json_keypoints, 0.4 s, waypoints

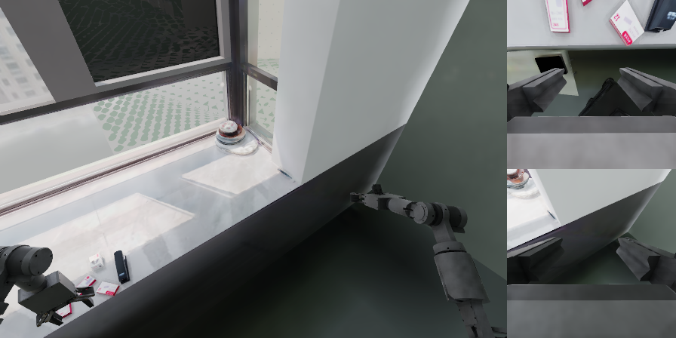R 753 -454 237, 76 0 -65, 2 -100 3, 74. L 361 551 106, -1 -1 -100, 58 -81 0, 74. Base. Camera 105 -2 970, 74 -1 -68, 0 -100 1
{"right": {"points": [661.7, -453.8, 315.6, 751.6, -407.2, 235.9, 753.5, -501.4, 238.6]}, "left": {"points": [361.8, 551.3, 225.6, 388.3, 512.6, 105.6, 333.5, 588.6, 105.6]}, "base": [0.0, 0.0, 0.000]}

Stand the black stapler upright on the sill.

{"right": {"points": [661.4, -453.9, 315.4, 751.5, -407.4, 235.8, 753.2, -501.5, 238.5]}, "left": {"points": [361.9, 551.3, 225.5, 388.2, 512.6, 105.5, 333.5, 588.7, 105.6]}, "base": [19.5, 5.7, -0.035]}
